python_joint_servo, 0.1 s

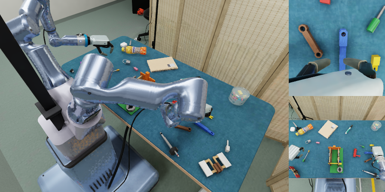R joints 36 -73 10 -91 -30 54 -46, 424 -369 63, 0 2 -100, 100 -1 0, 25, tips -6 72 133, -4 121 140, -12 86 85, -30 85 81, -49 91 78. L joints -46 -59 21 -101 75 78 4, 382 277 185, 16 -33 -93, 91 -31 27, 18, tips -8 73 133, -6 117 140, 5 86 86, 23 87 81, 41 93 79. Camera -130 -521 780, 49 47 -73, 68 -73 0
right.servo_j([0.633, -1.277, 0.177, -1.588, -0.524, 0.935, -0.796])
right.gripper.move(0.025)
right.move_thumb(-0.006, 0.072, 0.133)
right.move_index(-0.004, 0.121, 0.140)
right.move_middle(-0.012, 0.086, 0.085)
right.move_ring(-0.030, 0.085, 0.081)
right.move_little(-0.049, 0.091, 0.078)
left.servo_j([-0.807, -1.024, 0.365, -1.763, 1.302, 1.360, 0.062])
left.gripper.move(0.018)
left.move_thumb(-0.008, 0.073, 0.133)
left.move_index(-0.006, 0.117, 0.140)
left.move_middle(0.005, 0.086, 0.086)
left.move_ring(0.023, 0.087, 0.081)
left.move_little(0.041, 0.093, 0.079)

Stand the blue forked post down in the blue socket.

right.servo_j([0.654, -1.287, 0.164, -1.562, -0.495, 0.944, -0.837])
right.gripper.move(0.031)
right.move_thumb(-0.006, 0.073, 0.133)
left.servo_j([-0.803, -1.025, 0.365, -1.765, 1.302, 1.362, 0.065])
left.gripper.move(0.023)
left.move_thumb(-0.008, 0.074, 0.133)
left.move_index(-0.006, 0.116, 0.140)
